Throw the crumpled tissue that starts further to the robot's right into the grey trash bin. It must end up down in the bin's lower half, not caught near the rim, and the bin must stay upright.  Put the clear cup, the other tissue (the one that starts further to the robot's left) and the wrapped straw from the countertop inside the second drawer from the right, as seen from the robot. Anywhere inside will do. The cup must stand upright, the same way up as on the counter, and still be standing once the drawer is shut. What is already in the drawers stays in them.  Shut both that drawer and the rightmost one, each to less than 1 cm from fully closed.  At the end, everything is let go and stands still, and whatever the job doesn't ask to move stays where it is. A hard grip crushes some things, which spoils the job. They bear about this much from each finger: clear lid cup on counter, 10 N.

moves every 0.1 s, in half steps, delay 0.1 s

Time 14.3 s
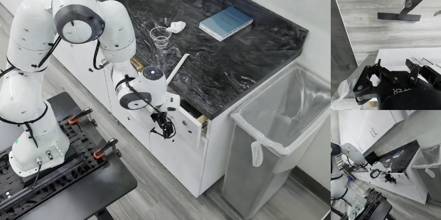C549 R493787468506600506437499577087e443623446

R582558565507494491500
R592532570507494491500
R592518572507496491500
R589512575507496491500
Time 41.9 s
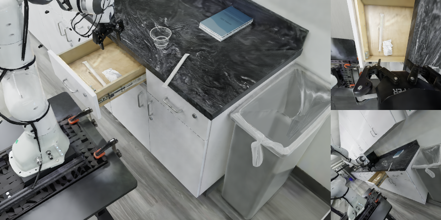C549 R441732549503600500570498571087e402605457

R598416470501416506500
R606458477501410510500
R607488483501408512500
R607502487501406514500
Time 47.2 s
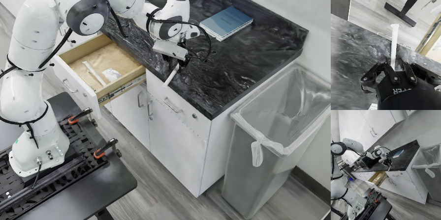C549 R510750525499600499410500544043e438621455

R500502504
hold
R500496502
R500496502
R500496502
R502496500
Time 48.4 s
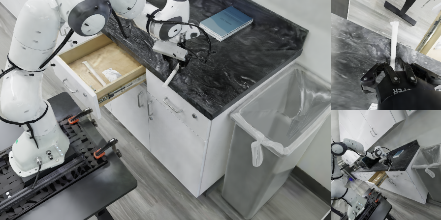C549 R510750526500600500410500545043e439621455

R498500496500500500460
R498500496500500500460
R498500496500500500468
R498500496500500500478
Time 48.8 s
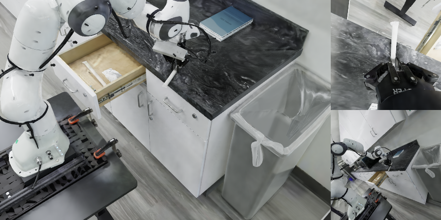C549 R510750526500600500411500545013e439621455

R498500498500500500487
R496470496
R494442495
R485388491500502500500
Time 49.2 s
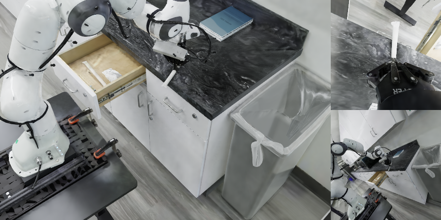C549 R510749526500600500411500545004e437620455

R477340488500504500496
R438326499500526502496
R399330511500546502496
R362380524500568502496
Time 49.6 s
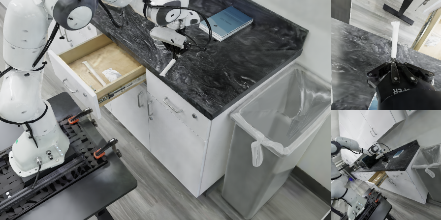C549 R507727527500600500416500554004e427613452

R338426530500582502496
R330468531500588502496
R330488531500592502496
R336494530500594500496
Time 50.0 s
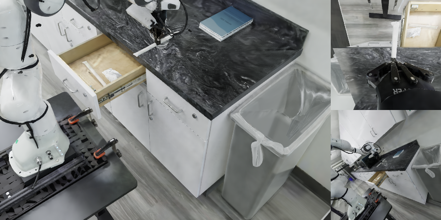C549 R484719534499600499444500583004e411606452

R342492534502596500496
R343494538502596498496
R343498540502596498496
R339506540500596498496
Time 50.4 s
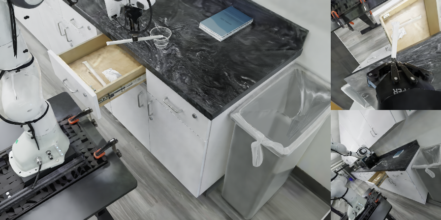C549 R461719540498600497488503599004e399604453

R337514542498596500496
R331528545492594503496
R325540545488594505496
R323562545485590509496
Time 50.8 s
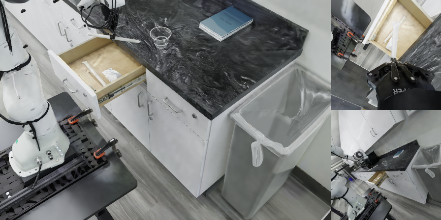C549 R437722547498600494535507594004e394604454

R323580545483586515496
R351602539483570517496
R378618534485558517496
R414634531491542515496
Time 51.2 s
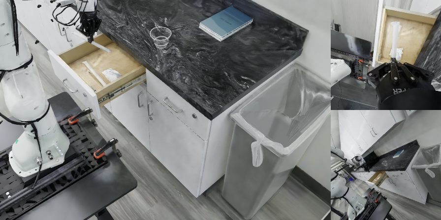C549 R414734550492599487566515573004e399606459

R436646530495530514496e610560591
R456656522499518512496e600568594
R469662513501512508496
R475650508501506506496
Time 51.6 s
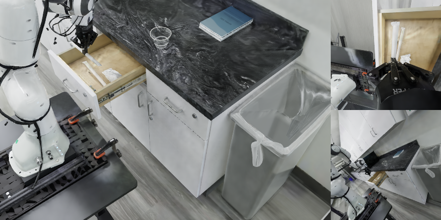C549 R407754552487598486573519565004e413613470

R478636506501504506496
R480614506
R485596507
R487586509
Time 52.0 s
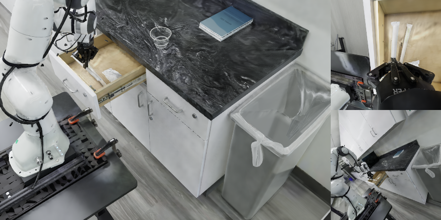C549 R404772550484598486574521564004e421621479

R487580511
R487576511
R487574509
R491554511
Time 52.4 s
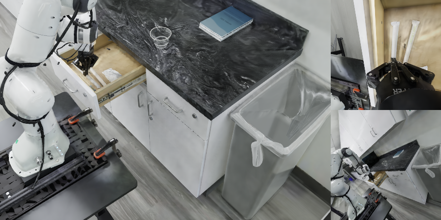C549 R403781549484598486574521564004e423627484

R495536512
R499520514
R501512516
R501508512
